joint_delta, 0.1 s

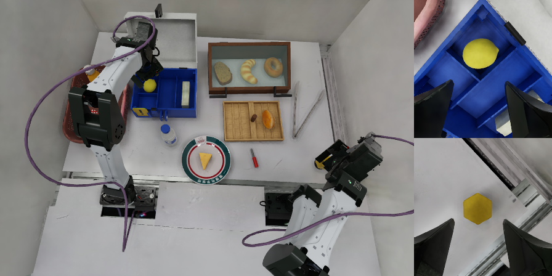R joints -39 31 24 -36 3 4, 149 -435 107, 51 -50 -70, -70 -72 0, 66. L joints -10 117 99 -52 -22 -51, 455 277 118, 37 34 -86, 72 -69 3, 66. Camera -26 25 839, 31 0 -95, 5 -100 2

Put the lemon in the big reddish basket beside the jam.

L488512531472466474501
